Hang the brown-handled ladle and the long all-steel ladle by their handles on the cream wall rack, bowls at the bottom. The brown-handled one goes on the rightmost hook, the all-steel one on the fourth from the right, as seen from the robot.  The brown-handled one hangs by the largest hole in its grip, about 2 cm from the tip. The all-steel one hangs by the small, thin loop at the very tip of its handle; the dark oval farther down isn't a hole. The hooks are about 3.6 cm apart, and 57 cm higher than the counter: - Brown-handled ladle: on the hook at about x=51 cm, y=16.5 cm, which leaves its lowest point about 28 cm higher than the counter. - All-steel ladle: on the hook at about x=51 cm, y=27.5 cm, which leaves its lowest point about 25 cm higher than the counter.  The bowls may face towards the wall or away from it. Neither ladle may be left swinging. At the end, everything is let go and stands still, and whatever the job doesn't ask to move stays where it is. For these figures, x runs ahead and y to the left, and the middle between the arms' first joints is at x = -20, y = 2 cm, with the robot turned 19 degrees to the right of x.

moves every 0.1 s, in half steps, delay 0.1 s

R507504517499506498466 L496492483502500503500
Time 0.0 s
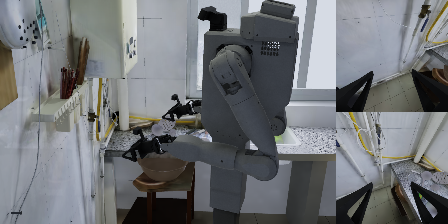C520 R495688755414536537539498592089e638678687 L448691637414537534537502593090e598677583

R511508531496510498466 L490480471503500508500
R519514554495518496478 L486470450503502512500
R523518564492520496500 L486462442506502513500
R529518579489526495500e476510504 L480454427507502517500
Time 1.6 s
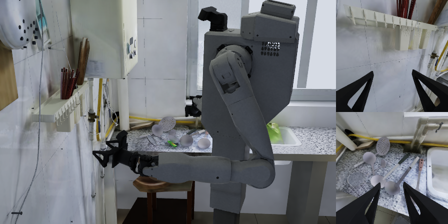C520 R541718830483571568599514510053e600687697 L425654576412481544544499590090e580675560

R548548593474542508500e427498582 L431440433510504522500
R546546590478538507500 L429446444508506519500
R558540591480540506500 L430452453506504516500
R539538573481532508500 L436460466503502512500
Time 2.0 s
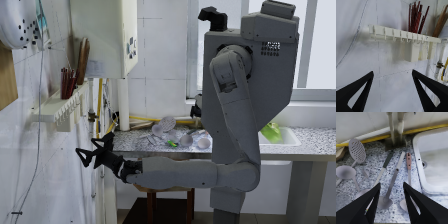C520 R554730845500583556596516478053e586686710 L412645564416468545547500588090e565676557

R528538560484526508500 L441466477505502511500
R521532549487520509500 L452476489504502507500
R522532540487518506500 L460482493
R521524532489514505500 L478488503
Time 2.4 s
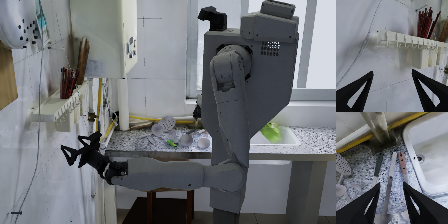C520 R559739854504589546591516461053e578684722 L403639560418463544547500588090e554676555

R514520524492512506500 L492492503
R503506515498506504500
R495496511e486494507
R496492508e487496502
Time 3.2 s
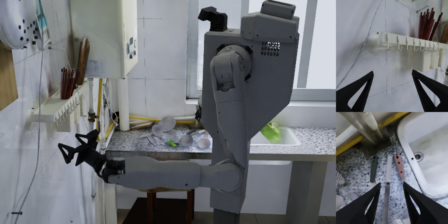C520 R562742856505591542588516456053e574682727 L402638560418463544548500588090e552676555

R498496504
R498496501
R499498503
hold
hold
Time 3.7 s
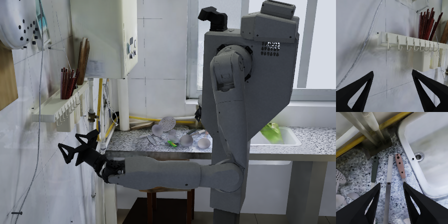C520 R561742857504590543588517456053e574682728 L402638560418463544548500588090e552676555

hold
R496516505494502502493
R492532513491506504493
R487548523486508507500
R487554531487510509500
R491554533490508507500
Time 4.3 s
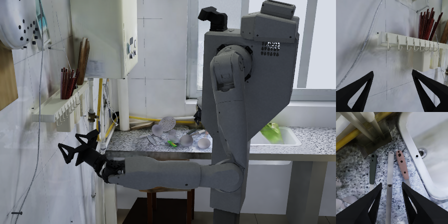C520 R559751859503594534586515451047e571679734 L402638560418463544548500588090e552676555

R493552529492506506500e484474559
R498548523495502503500e486478548
R497540517
R494528513
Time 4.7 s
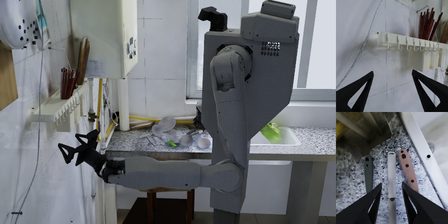C520 R558761864500595531584517448047e569675744 L402638560418463544548500588090e552676555

R502524511
R503516508
R503510508
R501504504
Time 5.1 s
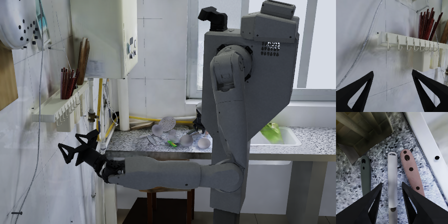C520 R558765865500595531584516448047e570674747 L402638560418463544548500588090e552676555

hold
hold
hold
R499504503500502500460
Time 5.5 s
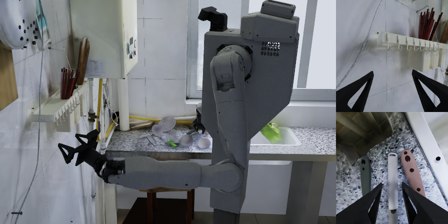C520 R558765865500595531584516448047e570673748 L402638560418463544548500588090e552676555

R499506503500502500460
R501504502500500500468
R501502502500500500475
R500502500500500500475
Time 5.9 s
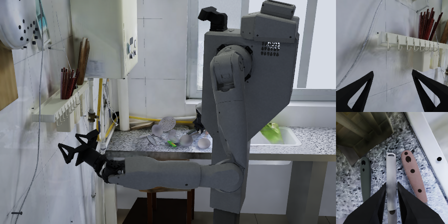C520 R558765865501595531584516448026e570673748 L402638560418463544548500588090e552676555

R502502499500500500475
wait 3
R500484500
R498468501
R497444499502498499490
R493430500504496499490
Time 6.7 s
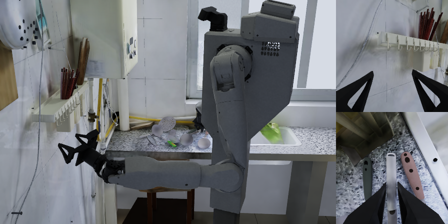C520 R559760866502595531584515448026e569674746 L402638560418463544548500588090e552676555

R486414497509494496490
R483404492513490494490
R471390481517484493490
R461384473521478491490e479518425
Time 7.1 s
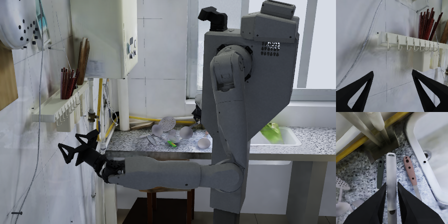C520 R555741865502592540588517456026e567677737 L402638560418463544548500588090e552676555

R447386461523470492490e489522418
R432392452523466492490
R418402442523460492490
R427416434519458489490
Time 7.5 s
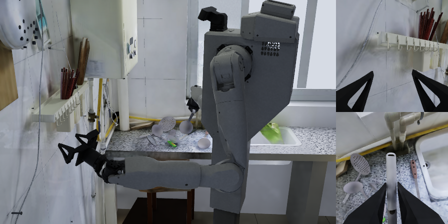C520 R540718858496584554597517481026e568681724 L402638560418463544548500588090e552676555

R429426427518456491490
R428430428518456491490
R426434425516456492490
R427438424515454490490e643510537
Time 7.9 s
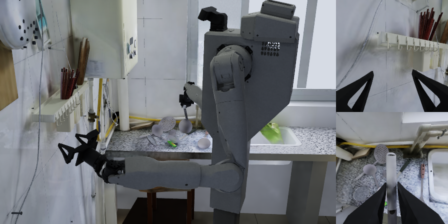C520 R521705842481578559598513514026e582685718 L402638560418463544548500588090e552676555

R431436421518452491490e634500553
R426438417516452492490e619490563
R425442413514454493490
R424444411514454496490
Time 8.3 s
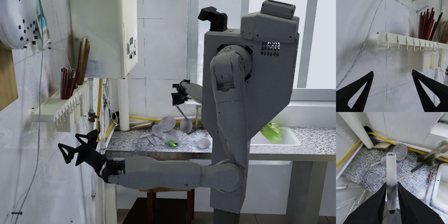C520 R505695824466574557589506545026e603684726 L402638560418463544548500588090e552676555

R427444409513456498490
R431450407512458497490
R432454401511460498490e536468575
R431456397510460501490
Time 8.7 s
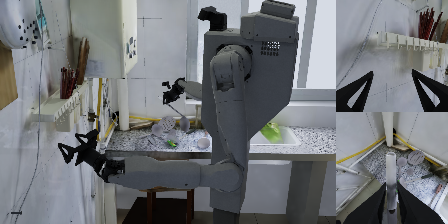C520 R489687803450572548571502571026e612680738 L402638560418463544548500588090e552676555

R438452400511462502490
R436454396511462502490e497470567
R437454391509462503490e490466572
R438456390509462503490
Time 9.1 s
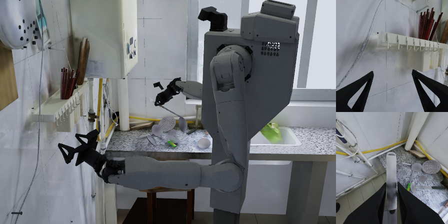C520 R476681780437569536548498587026e613676748 L402638560418463544548500588090e552676555

R443454389508466504490
R443456386506468506490e457476551
R445462378506468506490e453474553
R451460384506468506490
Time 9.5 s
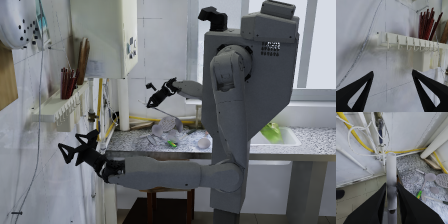C520 R466677753429567520525497597026e606672757 L402638560418463544548500588090e552676555

R452456395507474507490
R452460378506474508490e435492517
R458468365503472508490e432490514
R462464367501474509490
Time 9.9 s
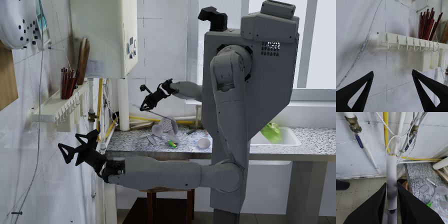C520 R458673728424565508505494600026e595671760 L402638560418463544548500588090e552676555

R460458382502480511490
R460460372499480510490e421502483
R466468359498480508490e419500480
R464464367497482509490
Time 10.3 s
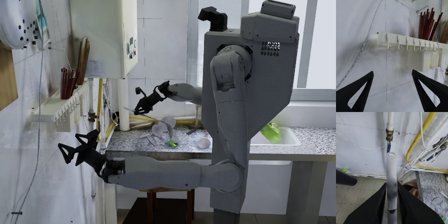C520 R452669701421561496490494599026e582672756 L402638560418463544548500588090e552676555

R462454379496488512490
R464454370493488512490
R467456364493490512490e422508437
R467452361491490511490e421504432
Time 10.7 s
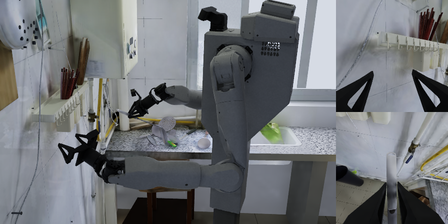C520 R446662677418556488483496598026e569674746 L402638560418463544548500588090e552676555

R462442371490494514490
R458436376487496513490
R460436372487496513490
R463436369484496513490
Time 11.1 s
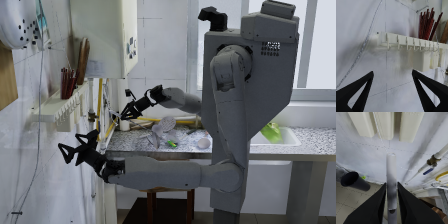C520 R439653653415548481479502598026e555674730 L402638560418463544548500588090e552676555

R459432371483500514490
R457430375483502514490
R456428376483502514490e451488379
R455428379483502514490e455482379
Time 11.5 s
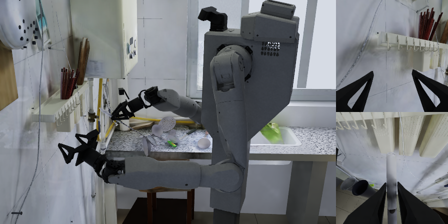C520 R431643629411539477479509597026e545673711 L402638560418463544548500588089e552676555

R456432383483502511490e456476387
R458438386485502510490e456468397
R475456430490500507490e462472451 Le499500498
R493476471e471480500 Le499500498
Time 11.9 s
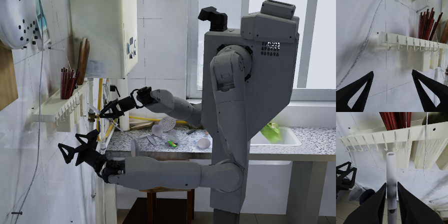C520 R423632609408531475479517596026e537669695 L402638560418463544548500588089e552676555

R482478476496500505490
R474484491498504504490e473480499 Le499500498
R471476464496502505490
R486474468496500505490e472476490 Le497500499
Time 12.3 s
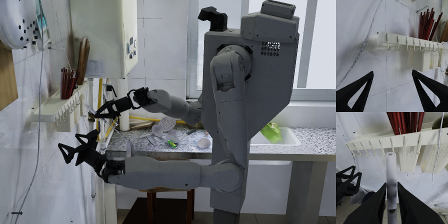C520 R420631606408529475480519596026e532665694 L402639561419463544548500588089e552676555

R496482476e472478504 Le498500501
R486486478498500501490
R480492492e474480505 Le499500498
R472488483497502502490
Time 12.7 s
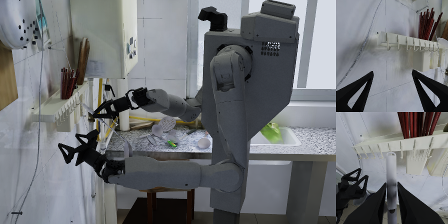C520 R417631601407528475480520596026e528661693 L402639561419463544548500588089e552676555

R475490481
R475500481
R486502493
R493496500
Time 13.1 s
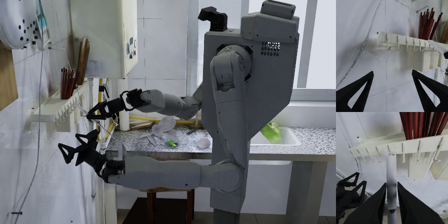C520 R413632599407528474480521596026e525658692 L402639561419463544548500588089e552676555

R500490500
R501490497
R502494496
R502496499
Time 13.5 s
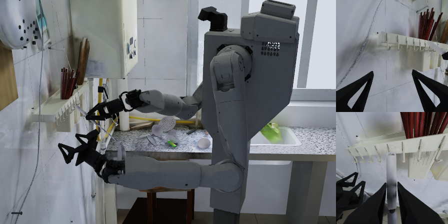C520 R413631599407527474480521596026e525658692 L402639561419463544548500588089e552676555

hold
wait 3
R499504498
R498508497
R497512495
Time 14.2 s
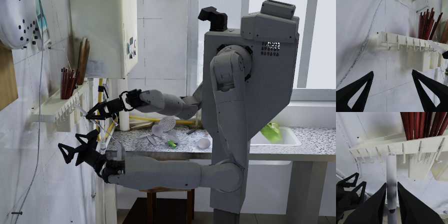C520 R412630599407527474480521596026e525658691 L402638561419463544548500588089e552676555

R498512494
R499512491
R499512491
R499512491
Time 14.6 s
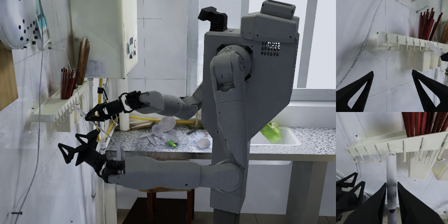C520 R412632598407527475480521596026e525658691 L402638561419463544548500588089e552676555

R499514491
R499510496e491492511 Le499500498
R499510496
R498508497
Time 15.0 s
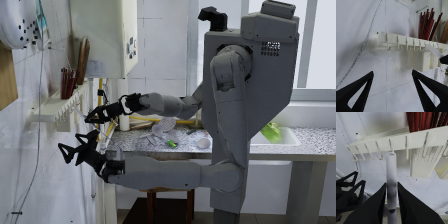C520 R413635595408527473478521595026e524658691 L402638561419463544548500588089e552676555

R492506503
R494506502
R496506501
hold
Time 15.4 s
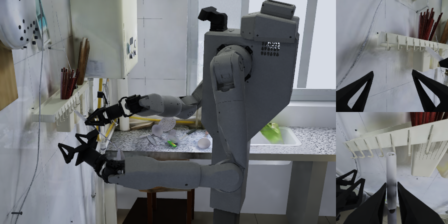C520 R412636596407527474480521596026e524657692 L402638561419463545548500588089e552676555

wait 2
R499498498
R498498501
R497498502
R495498503
R493500504
R495500503
R497500502
hold
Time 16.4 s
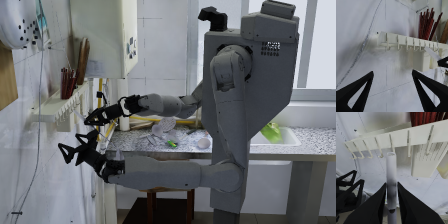C520 R411636596407527474479521596026e523657692 L402638561419463545548500588089e552676555

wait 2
R497502502
R494506502
R491508501
R491508501
R493506500499500503490
R493506500499500506490
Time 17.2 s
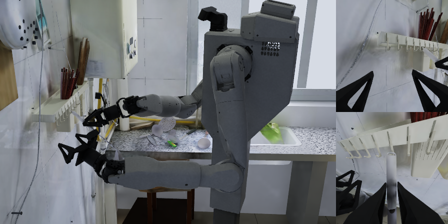C520 R409637596407527474479521596026e523657692 L402638561419463545548500588089e552676555

R491508501501500512490
R489512505503500515490
R491514504503500515490
R487514506501502516490
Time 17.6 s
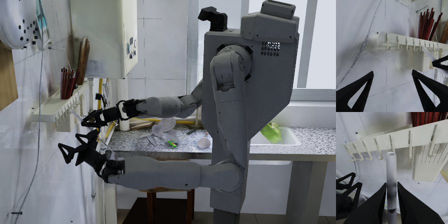C520 R408637595405518473477519595026e523656693 L402638561419463545548500588089e552676555

R488514503501500516490
R487514506501500516490e492494517
R487510506503502515490
R489502505504502517490
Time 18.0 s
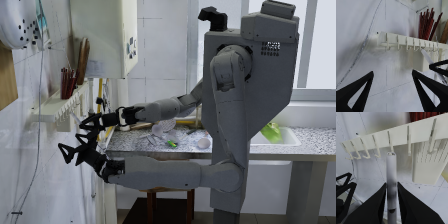C520 R405640596404507474475516596026e522656695 L402638561419463545548500588089e552676555

R491504504503500515490
R492504503500500514490
R491506504500500514490
R491506504502500513490
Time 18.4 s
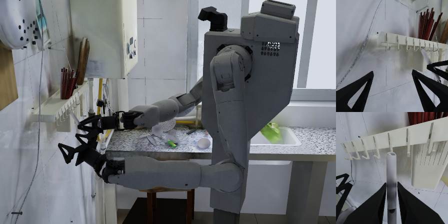C520 R403640596403497474474513596026e521655696 L402638561419463545548500588089e552676555

R489506505502500513490
R489504502500500514490
R491504501500500514490
R491504501502502513490
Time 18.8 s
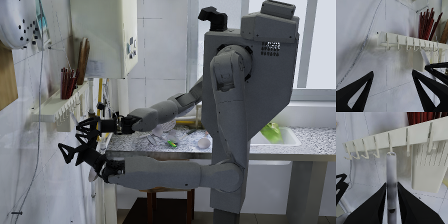C520 R402641597404489474472510596026e521655696 L402638561419463545548500588089e552676555

R491502501503502515490e489488502
R491502501501500516490e487486502
R489498505501500516490
R489502502502500513490
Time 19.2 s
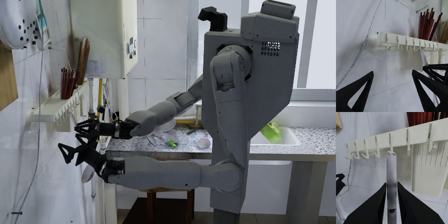C520 R400641597406479473472506596026e519653696 L402638561419463545548500588089e552676555

R491502501502502513490
R493502500500502514490
R493502500500500514490
R491504501500500514490
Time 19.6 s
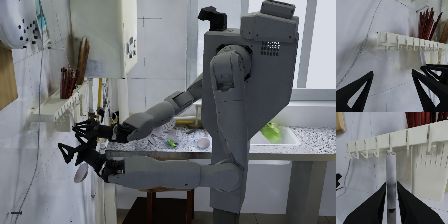C520 R398642597408470474472504596026e519652694 L402638561419463545548500588089e552676555

R489504502500500514490
R491502501500500514490
R496502501501500509490
hold
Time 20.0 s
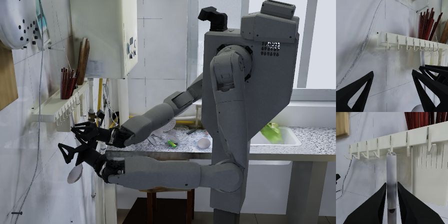C520 R397642597411462473471501596026e518651692 L402638561419463545548500588089e552676555

hold
hold
R501502502500502500529
R501502502500502500529
R500502500500500500526
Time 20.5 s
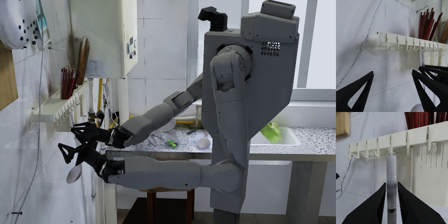C520 R397642597411462474472501596047e518651692 L402638561419463545548500588089e552676555

R501502497502500499507
hold
hold
hold
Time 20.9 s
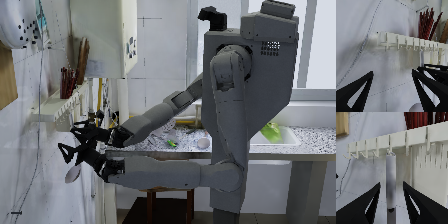C520 R397642597411462474472501596053e518651692 L402638561419463545548500588089e552676555

R512502504
R524504508
R543506517499498498500
R552522530501500494500
